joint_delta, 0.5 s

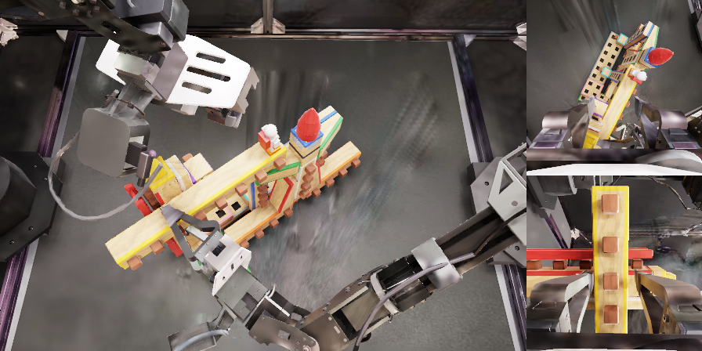R joints 29 35 -3 -104 71 34, -88 118 227, 61 79 2, -1 -1 100, 40. L joints -5 3 -17 10 90 107, 2 60 332, 14 -24 -96, -42 -89 16, 50. Camera -254 2 729, 41 0 -91, 1 -100 0

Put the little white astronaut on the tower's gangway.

R500500500500500500499 L499317686472479067501
